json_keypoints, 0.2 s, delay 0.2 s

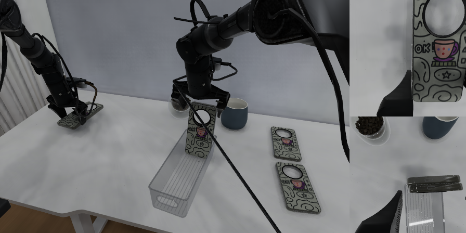R 439 -14 165, 38 -5 -92, -17 -98 -2, 98. L 458 435 48, 18 -3 -98, -14 -99 1, 80. Camera -158 -91 516, 82 21 -54, 25 -97 0
{"right": {"points": [393.2, -7.6, 275.7, 448.8, 44.4, 165.8, 428.3, -71.8, 163.8]}, "left": {"points": [436.7, 438.9, 166.0, 451.3, 385.6, 48.4, 465.1, 484.3, 47.6]}}

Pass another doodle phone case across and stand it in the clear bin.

{"right": {"points": [368.9, -11.8, 303.6, 417.2, 46.1, 193.2, 373.6, -62.9, 180.1]}, "left": {"points": [409.9, 333.9, 237.3, 407.2, 277.1, 122.6, 455.1, 351.8, 118.9]}}
